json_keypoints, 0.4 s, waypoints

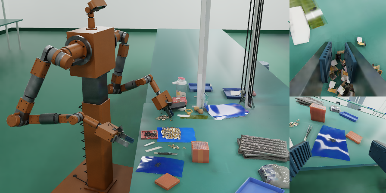R 385 -379 116, 93 1 -36, 12 -95 28, 88. L 436 235 25, 57 -10 -81, -18 -98 0, 18. Camera 943 -1679 875, -32 88 -34, 94 34 0
{"right": {"points": [273.0, -380.6, 159.5, 378.3, -327.5, 101.2, 391.6, -430.3, 131.5]}, "left": {"points": [367.5, 247.4, 122.4, 432.6, 216.4, 24.7, 439.4, 253.3, 24.7]}}

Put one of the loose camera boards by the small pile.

{"left": {"points": [366.8, 247.5, 114.1, 432.1, 215.8, 16.6, 438.8, 253.3, 16.4]}}
